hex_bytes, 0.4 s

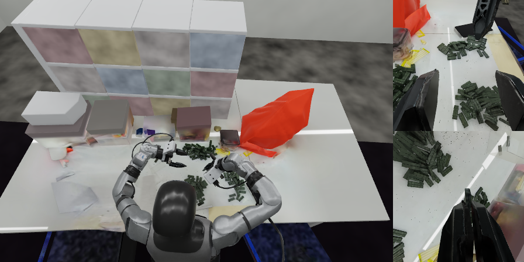R 56 892 394, -56 80 20, -61 -57 56, 4. L -42 875 427, 94 34 -8, -5 -9 -99, 55. Camera 1073, 1 83 56, 100 -1 0

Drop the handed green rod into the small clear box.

8408B37CA7AC8946AAFFF87283485277E8378274D4
